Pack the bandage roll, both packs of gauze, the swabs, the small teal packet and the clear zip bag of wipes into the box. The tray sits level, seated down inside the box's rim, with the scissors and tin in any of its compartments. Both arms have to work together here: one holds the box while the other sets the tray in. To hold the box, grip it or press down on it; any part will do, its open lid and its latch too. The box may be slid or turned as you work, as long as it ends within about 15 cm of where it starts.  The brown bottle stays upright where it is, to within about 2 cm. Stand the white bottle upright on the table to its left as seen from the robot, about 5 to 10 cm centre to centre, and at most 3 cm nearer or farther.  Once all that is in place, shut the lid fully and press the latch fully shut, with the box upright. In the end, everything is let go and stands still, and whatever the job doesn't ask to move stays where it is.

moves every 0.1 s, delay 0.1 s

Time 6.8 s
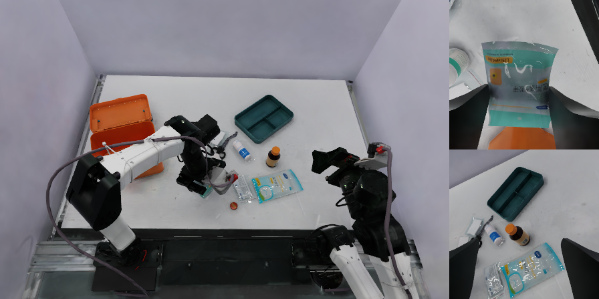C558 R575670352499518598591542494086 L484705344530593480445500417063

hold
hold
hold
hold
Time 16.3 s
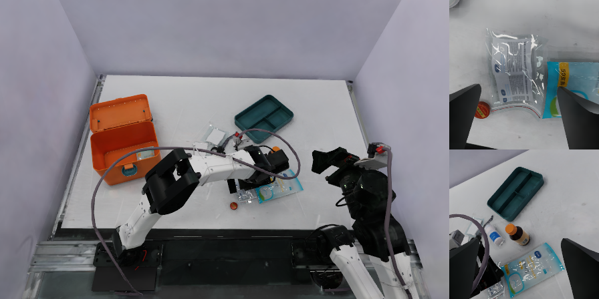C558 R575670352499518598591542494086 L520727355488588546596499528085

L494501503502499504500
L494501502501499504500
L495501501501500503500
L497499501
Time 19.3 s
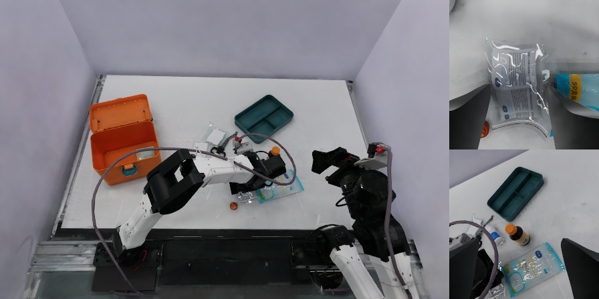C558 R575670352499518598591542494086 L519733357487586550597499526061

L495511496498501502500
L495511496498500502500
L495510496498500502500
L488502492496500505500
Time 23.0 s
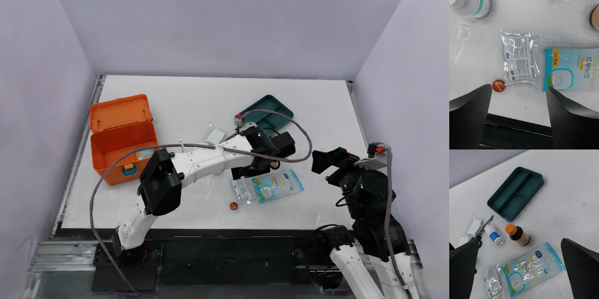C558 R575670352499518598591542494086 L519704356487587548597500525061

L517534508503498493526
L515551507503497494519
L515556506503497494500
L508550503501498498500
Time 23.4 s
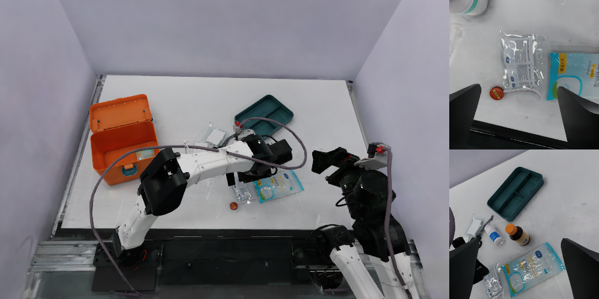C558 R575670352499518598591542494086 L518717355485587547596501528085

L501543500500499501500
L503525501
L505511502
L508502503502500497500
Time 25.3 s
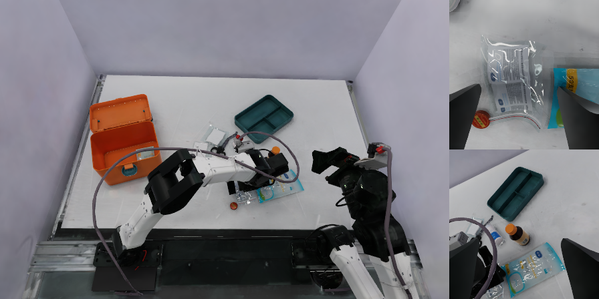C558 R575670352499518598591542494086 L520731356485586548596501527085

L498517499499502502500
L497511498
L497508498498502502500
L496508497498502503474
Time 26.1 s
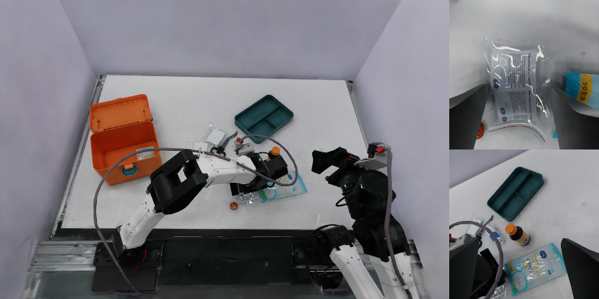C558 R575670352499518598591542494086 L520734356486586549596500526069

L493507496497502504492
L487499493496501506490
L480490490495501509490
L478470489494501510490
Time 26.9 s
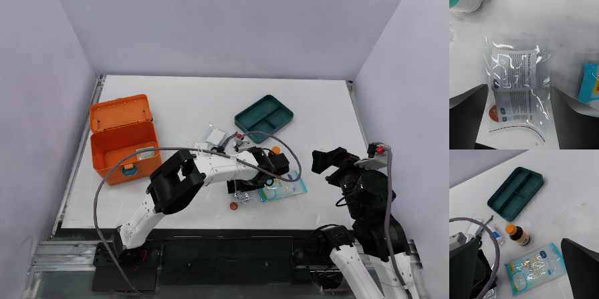C558 R575670352499518598591542494086 L516726354478586545596512525069

L511427503503500491490
L506448501502500492490
L502463500501500494490
L498473498501500495490
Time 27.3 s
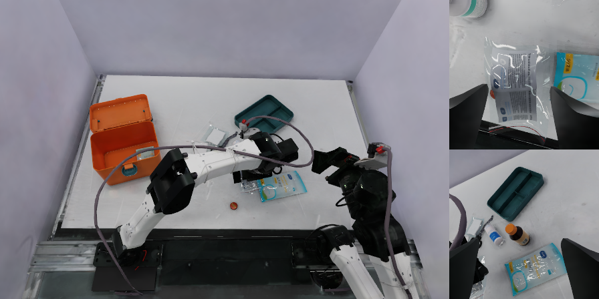C558 R575670352499518598591542494086 L520711356481586547597507525069

L499475498501500495490
L501475499501500494490
L501475499501500494490
L501476499501500494490
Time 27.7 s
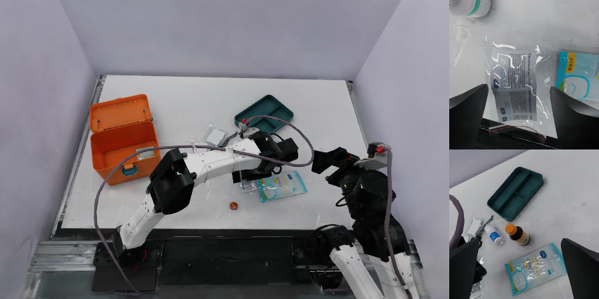C558 R575670352499518598591542494086 L519710356481586547596508525069

L502481500501500495490
L502490500500500497490
L502500499
L501506499
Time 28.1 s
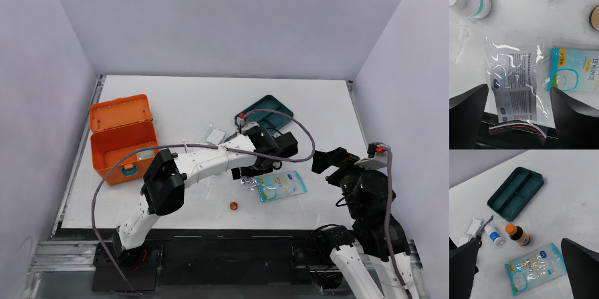C558 R575670352499518598591542494086 L519703356486586549597502525069

L501507499
L501506500
L501506500
L501506501
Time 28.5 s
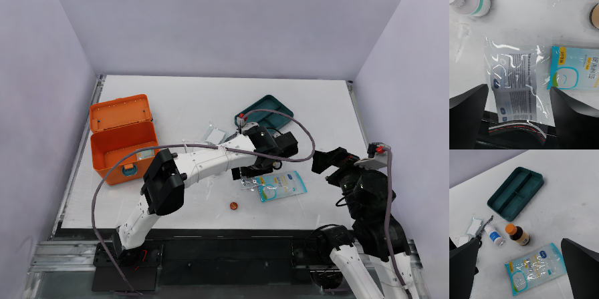C558 R575670352499518598591542494086 L519703355486587548597502525069

L500506501
L500506501
L501506501
L501504500
L501502500
hold
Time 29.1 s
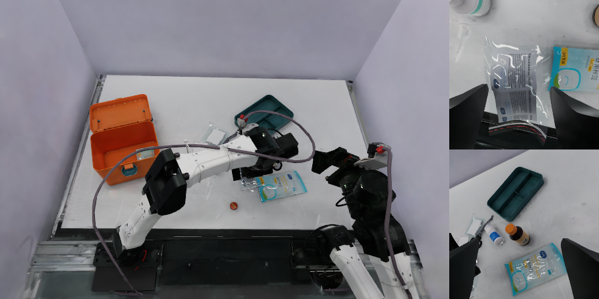C558 R575670352499518598591542494086 L519705355484587547597504525069

L500498501
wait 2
L485490507500502498490
L471482513500505497490
L449473517499504497490
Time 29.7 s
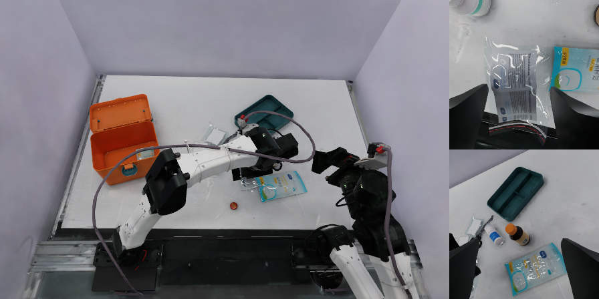C558 R575670352499518598591542494086 L518706355484587547597505524069

L437461523500503494490
L434457525501502492490
L435463523501503492490
L436474522501504493490
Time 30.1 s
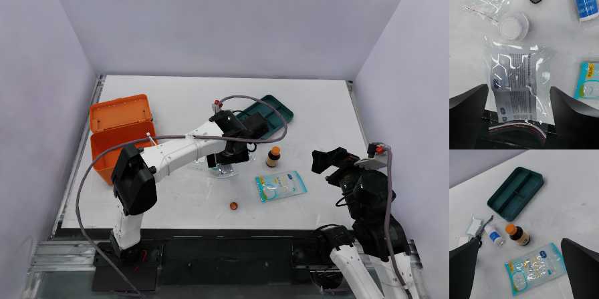C558 R575670352499518598591542494086 L496694363487588546597501524069

L437483521500505494490
L436490522501506494490
L437493523501506494490
L436496522502506494490
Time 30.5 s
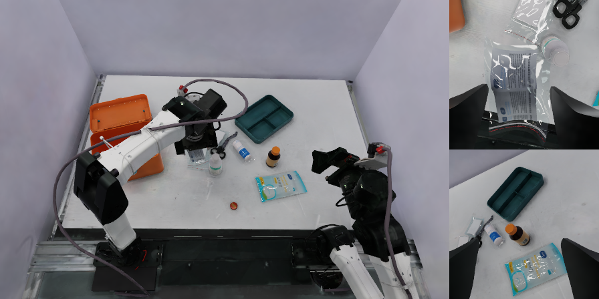C558 R575670352499518598591542494086 L473690370490589544597498526069

L437497523502506493490
L437498522502507493490
L437498523503507493490
L437497526505506494490
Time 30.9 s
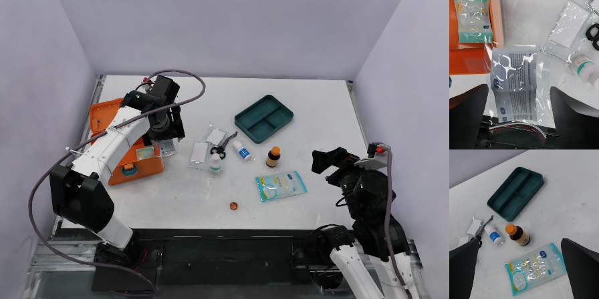C558 R575670352499518598591542494086 L449690376493590542596494528069

L437497528506505494490
L444507531508502494490
L450518534510500495490
L472536531509500496490
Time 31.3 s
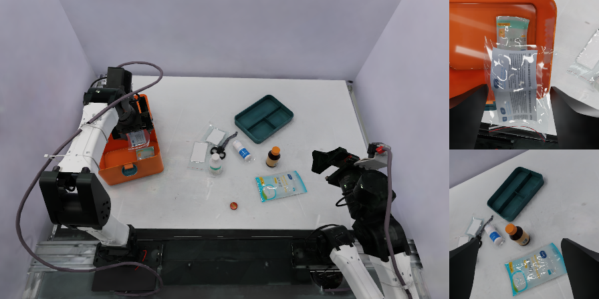C558 R575670352499518598591542494086 L427690382494589546594490532069

L490551524508500497490
L503557519507501498490
L507555518508501498490
L509553518508501498490
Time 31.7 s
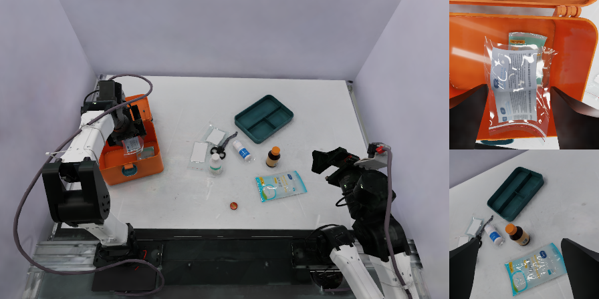C558 R575670352499518598591542494086 L423706384494589545593489534069

L510552516507501498490
L509546510504501498490
L508539506503500498490
L506524504502500498490
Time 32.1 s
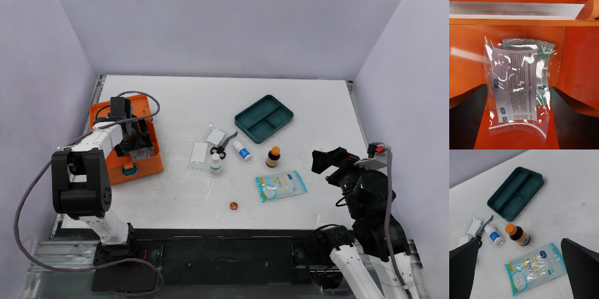C558 R575670352499518598591542494086 L425724384495590543594490532069

L506513502502500498490
L505506503503499498514
L505504503503499498514
L505504502502499498512
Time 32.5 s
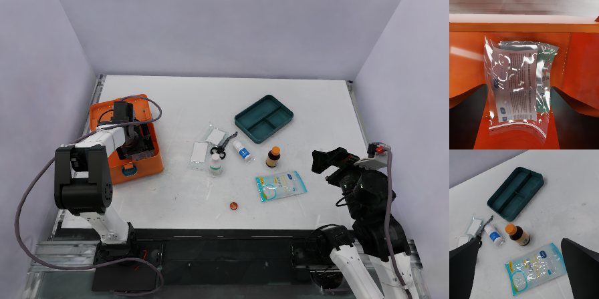C558 R575670352499518598591542494086 L426726384495590543594489532080

L505504501502500498500
L505504501502500498500
L504504501502500498500
L504503501
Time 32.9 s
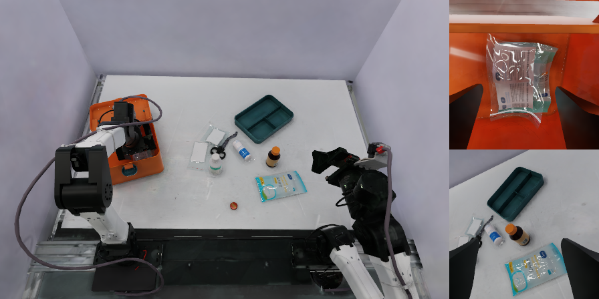C558 R575670352499518598591542494086 L426727384496590543594489533081

L502501502
L502500502
L502499501
hold
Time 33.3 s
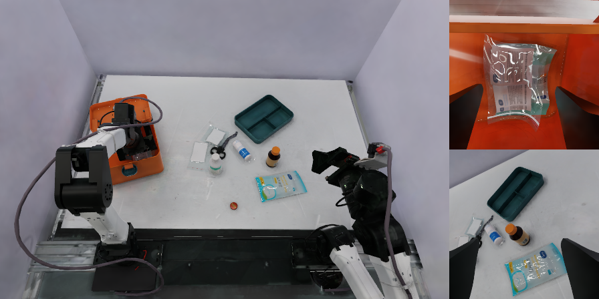C558 R575670352499518598591542494086 L426727384496589545594488533081

hold
hold
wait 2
L498484485493500499500
L497469470487501499500
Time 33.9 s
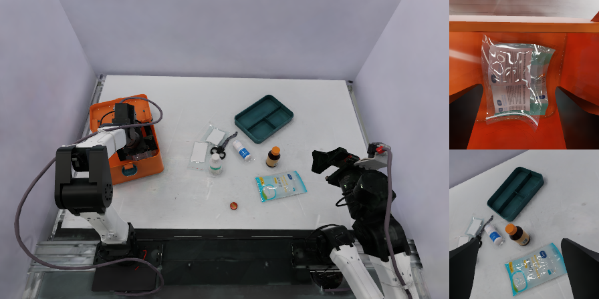C558 R575670352499518598591542494086 L427727384497590544594487533081

L495445471488500499500
L492424481494500500500
L491415492499496500500
L491417494499492501500
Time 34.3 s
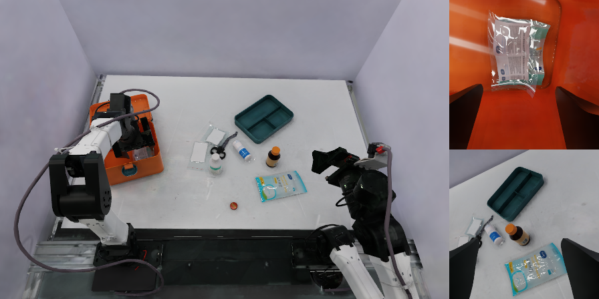C558 R575670352499518598591542494086 L427709381498592540593488534081

L512435497500488501481
L531450500501485501481
L553475499500487500486
L564489500500488500500
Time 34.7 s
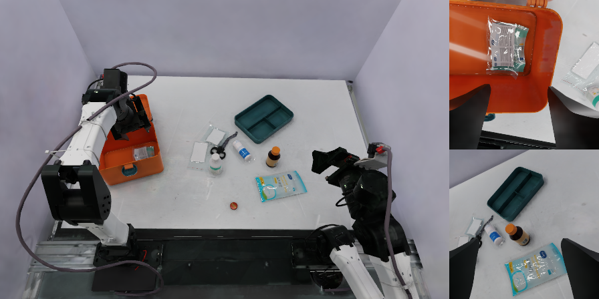C558 R575670352499518598591542494086 L436691384496590544591485539063

L563500500499488501500
L560506500498487502500
L559506501498487502500
L559504501499487503500
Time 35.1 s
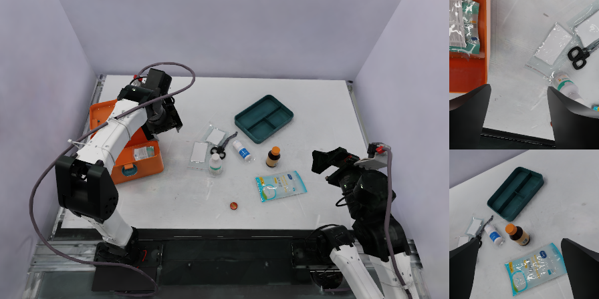C558 R575670352499518598591542494086 L460693383496590542589484542063

L558503502499488503500
L558504501499488504500
L557505500499488504500
L557506500499489505500
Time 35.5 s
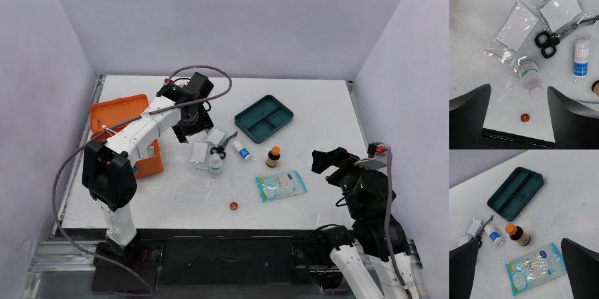C558 R575670352499518598591542494086 L483695383495591541587484546063

L558510504500490504500
L558514508501490504500
L553528515502491503500
L548538521503491502500
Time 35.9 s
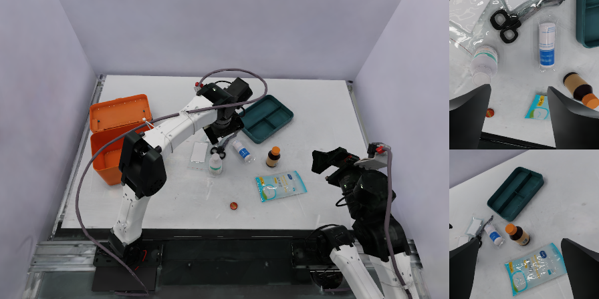C558 R575670352499518598591542494086 L505698385496591541585482549063

L534550524502492503500
L525554528503493502500
L513548525502495503500
L506540520502497504500
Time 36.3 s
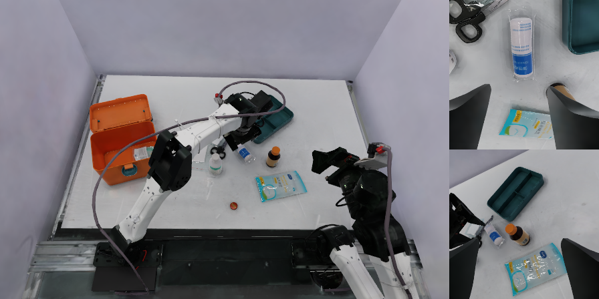C558 R575670352499518598591542494086 L518717389493592539583484554063

L501521516503498504500
L498507513504498503500
L496497511504498503500
L495495510504498502500
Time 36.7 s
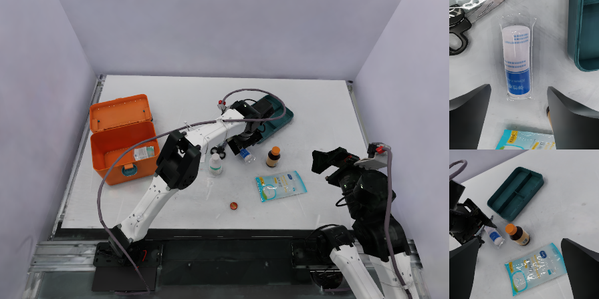C558 R575670352499518598591542494086 L520724391491592537583486554063

L495495509504498503500
L493498508503498504500
L493499507503498503500
L493501504501499503500
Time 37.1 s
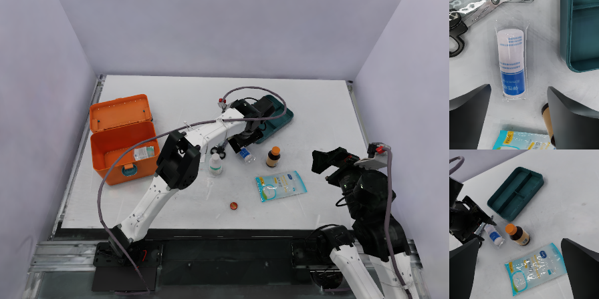C558 R575670352499518598591542494086 L520722393492591541582483554063

L493503500500499503500
L494504499
L495504499
L496504498
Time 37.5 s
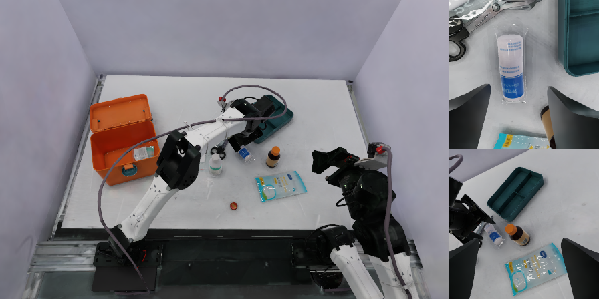C558 R575670352499518598591542494086 L520721393490590542582484554063

L497503498
L497503498
L498502499
hold
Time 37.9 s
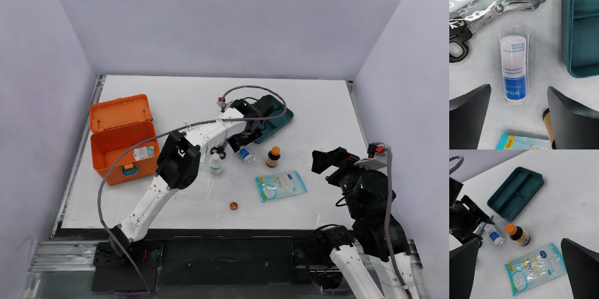C558 R575670352499518598591542494086 L519722393489590541582485555063

hold
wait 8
L504503502500499499500
L506507505501498498500
L507513505501498498500
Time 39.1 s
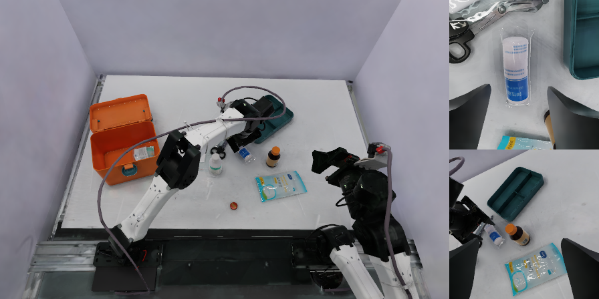C558 R575670352499518598591542494086 L518723393488590541582486555063

L508517506502499497500
L507519506502499497500
L506521504
L506518504501500498500
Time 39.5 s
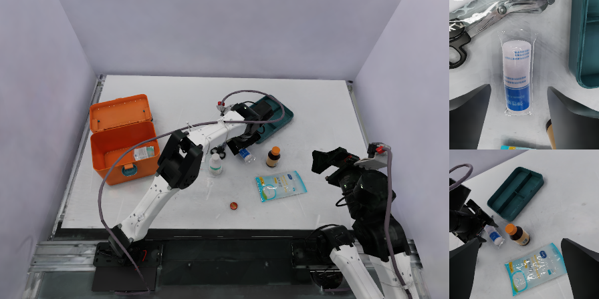C558 R575670352499518598591542494086 L518729393487591540582487556063

L506517504
L505515503
L503516501500500499500
L503511501
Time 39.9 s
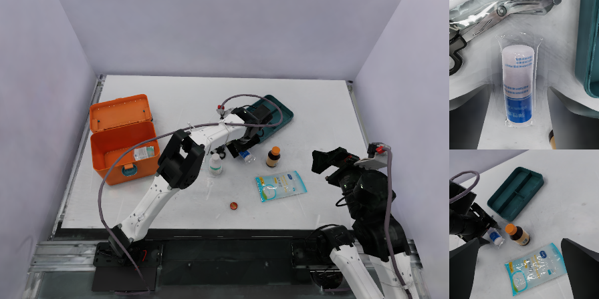C558 R575670352499518598591542494086 L518733393487591540582487556063

L504505502
L504504502501500499460
L504504502500500499460
L504503502500500499462
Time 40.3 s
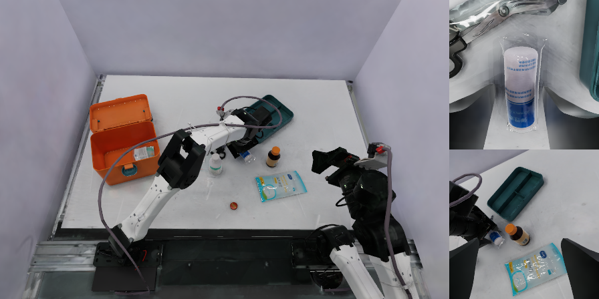C558 R575670352499518598591542494086 L518734393487591540582487556038

L504503502500500499488
L504502502501500499491
L503501502501500499493
L503501502501500499493
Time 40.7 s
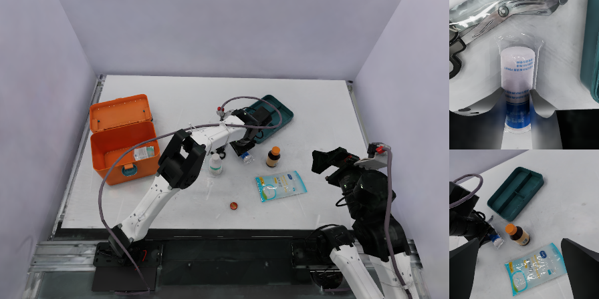C558 R575670352499518598591542494086 L518734393487591540582487556021

L503501501501500499493
L498493496499500501490
L492486491496500503490
L486468485495500504490
L482449481495500505490
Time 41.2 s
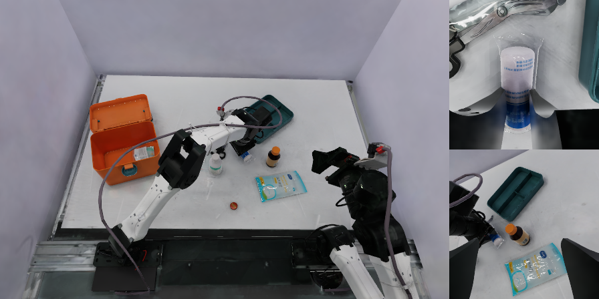C558 R575670352499518598591542494086 L518734393487591540582487556021

L480433479496500504490
L480419479498500502490
L488416486502500498490
L495417493506500494490
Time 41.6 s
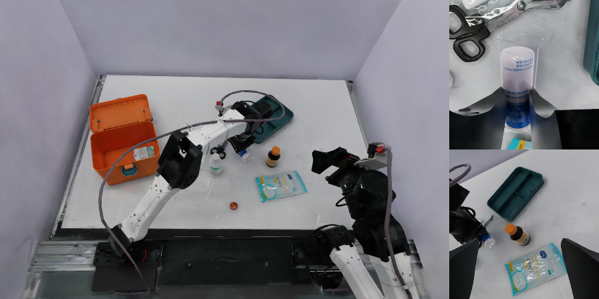C558 R575670352499518598591542494086 L515721390483592536582493557021

L497437495505500494490
L494457493503501497490
L492471491
L493474492
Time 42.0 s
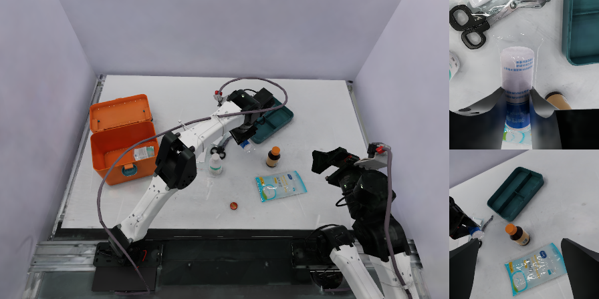C558 R575670352499518598591542494086 L516711391487591540581487557021

L494474493
L495474493
L496474495
L498477497502500497490
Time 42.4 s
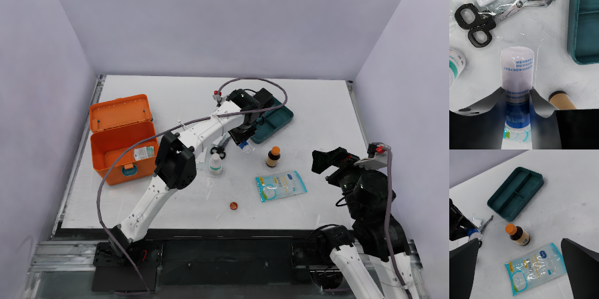C558 R575670352499518598591542494086 L515710389486591539581489557021

L499485498
L500497499
L501506499
L501508500
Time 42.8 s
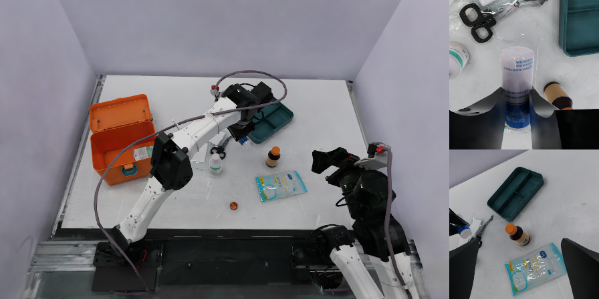C558 R575670352499518598591542494086 L514703389489590541581484556021

L501508500
L501508500
L501508501
L501507501
L501507501
L501507501
L501507501
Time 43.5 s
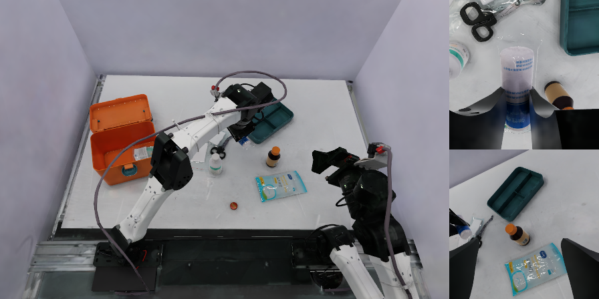C558 R575670352499518598591542494086 L514703389489591541581485556021

L501505501
L501502501
hold
hold
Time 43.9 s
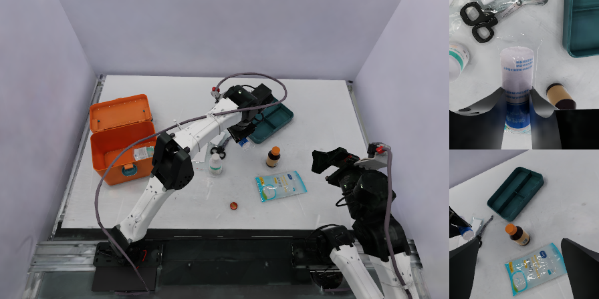C558 R575670352499518598591542494086 L514705389488591540581486557021

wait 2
L484491501501505501490
L467484501502509502490
R505502500499503499500 L443476497500510504490
R511504499498507499500 L428458496501510503490
R499516496492503494460 L425448498503510502490
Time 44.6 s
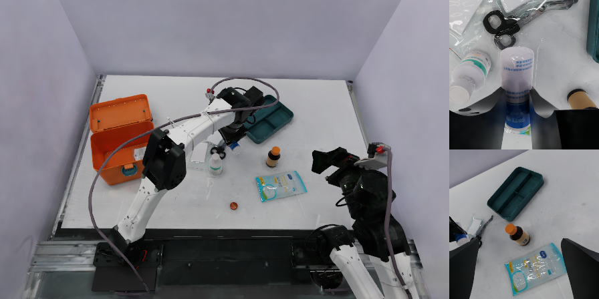C558 R576670352499518598591542493086 L504707387484592536585494553021

R485529493487498490460 L425453494503511503490
R461539490481487487469 L426467492501512504490
R453544490478483485500 L426478491500512505490
R452545489478483484500 L425485492500512505490
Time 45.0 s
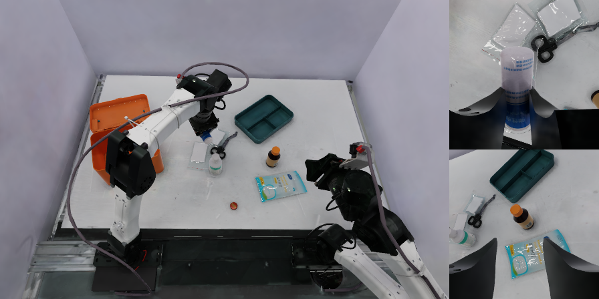C558 R562679349484532593595531506044 L477693385484591538588496547021

R450542488479482485500 L425487493501512505490
R449538487480481487500 L425489493501513504490
R447536486480480487500 L425491493501514504490
R446536486480479487500 L425494493501514505490
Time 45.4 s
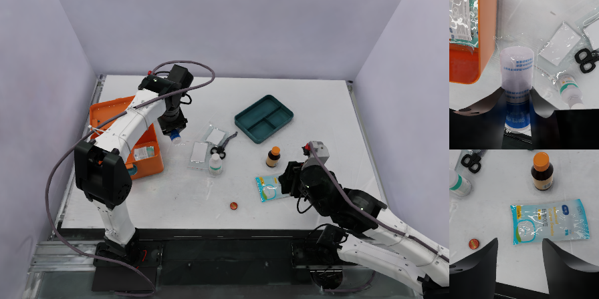C558 R548692346475554580597517519044 L456691383482591537590500543021

R443535484479478488500 L426496492501514505490
R442534485480478489500 L427496493501514505490
R441532486481478490500 L428496494502515505490
R443533486482478490500 L427497498504513506490
